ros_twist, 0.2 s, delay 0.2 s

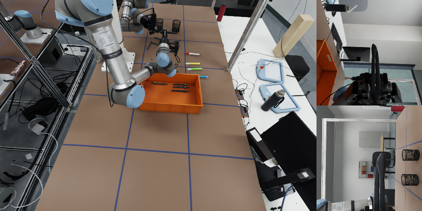R 397 -49 342, 1 100 0, 0 0 -100, 30. L 340 -33 341, 65 -76 0, 0 0 100, 5. Camera 394 -1140 1009, -1 56 -83, 100 6 3

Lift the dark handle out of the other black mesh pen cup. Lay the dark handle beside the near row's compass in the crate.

right_twist: {linear: {x: 0.012, y: -0.014, z: -0.006}, angular: {x: 0.00, y: 0.00, z: 0.00}}
right_gripper: {position: 0.030}
left_twist: {linear: {x: 0.000, y: 0.000, z: 0.000}, angular: {x: 0.00, y: 0.00, z: 0.00}}
left_gripper: {position: 0.000}
